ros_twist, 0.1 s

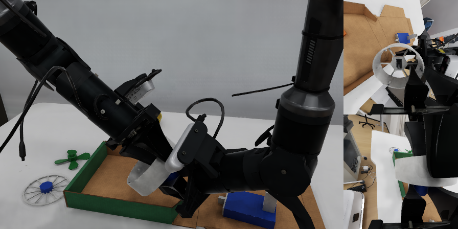R 224 10 101, 35 78 -52, 93 -24 26, 34. L 201 19 167, 5 -73 -68, -36 -65 67, 28. Camera -167 -73 435, 88 18 -45, 20 -98 0

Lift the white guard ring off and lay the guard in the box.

right_twist: {linear: {x: -0.015, y: 0.013, z: 0.000}, angular: {x: -0.03, y: 0.00, z: -0.01}}
right_gripper: {position: 0.000}
left_twist: {linear: {x: -0.007, y: -0.003, z: 0.000}, angular: {x: -0.04, y: 0.00, z: -0.01}}
left_gripper: {position: 0.000}
